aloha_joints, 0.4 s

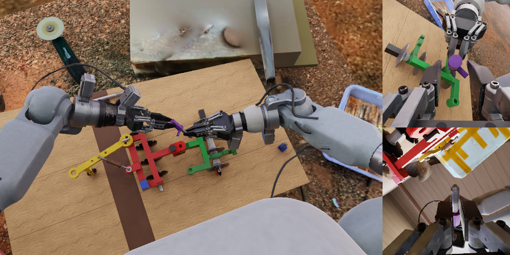R joints -51 41 -17 77 -118 -4 61, 380 -84 295, 18 98 -8, -84 19 50, 9. L joints 10 -54 46 -73 -57 31 62, 410 -48 334, -29 -85 -43, -79 -4 61, 30. Camera 101 9 1213, 30 -11 -95, -35 -94 0
[0.169, -0.940, 0.801, -1.274, -0.993, 0.538, 1.086, 0.29, -0.882, 0.721, -0.301, 1.336, -2.064, -0.074, 1.072, 0.09]

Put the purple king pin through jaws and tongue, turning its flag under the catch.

[0.139, -0.950, 0.869, -1.273, -1.047, 0.512, 1.053, 0.25, -0.882, 0.721, -0.301, 1.336, -2.064, -0.074, 1.072, 0.00]
